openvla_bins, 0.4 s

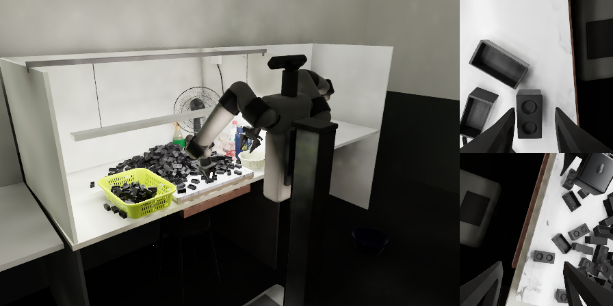R 85 -20 1807, -43 90 -6, -82 -37 44, 56. L -104 134 1768, 19 89 42, 53 27 -80, 36. Camera 753, 0 -94 -34

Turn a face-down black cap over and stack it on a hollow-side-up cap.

128 128 128 128 128 128 164 128 129 128 128 128 128 108
